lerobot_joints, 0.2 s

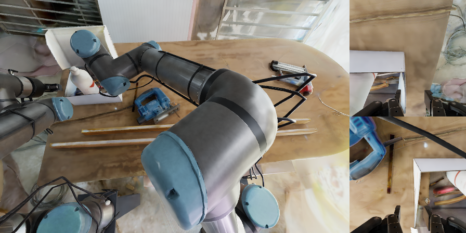R joints 124 -58 83 -134 -102 32, 583 200 151, 38 1 -93, -1 100 0, 43. L joints 98 -82 128 -168 -93 5, 533 482 137, 53 2 -85, -4 100 0, 44. Camera 78 -9 766, 40 -7 -91, -9 -100 4
{"right_j1.pos": 124.2, "right_j2.pos": -57.6, "right_j3.pos": 83.4, "right_j4.pos": -134.4, "right_j5.pos": -102.1, "right_j6.pos": 31.9, "right_grip.pos": 50, "left_j1.pos": 97.7, "left_j2.pos": -82.2, "left_j3.pos": 128.5, "left_j4.pos": -168.0, "left_j5.pos": -93.1, "left_j6.pos": 4.9, "left_grip.pos": 50}

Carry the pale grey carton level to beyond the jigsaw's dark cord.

{"right_j1.pos": 124.2, "right_j2.pos": -58.1, "right_j3.pos": 83.7, "right_j4.pos": -134.1, "right_j5.pos": -102.1, "right_j6.pos": 31.8, "right_grip.pos": 50, "left_j1.pos": 98.0, "left_j2.pos": -82.7, "left_j3.pos": 128.6, "left_j4.pos": -167.5, "left_j5.pos": -93.2, "left_j6.pos": 5.2, "left_grip.pos": 51}
